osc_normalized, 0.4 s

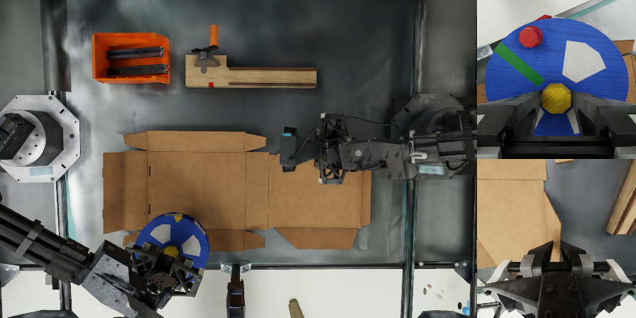R -22 -205 40, 7 -1 -100, 100 -1 7, 14. L -247 140 139, 1 0 -100, 37 93 1, 30. Camera -22 5 864, -3 -1 -100, 0 -100 1

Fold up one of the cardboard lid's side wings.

[-0.065, 0.000, 0.015, -0.002, -0.192, -0.003, 1.00, 0.000, 0.000, 0.000, 0.000, 0.000, 0.000, 1.00]
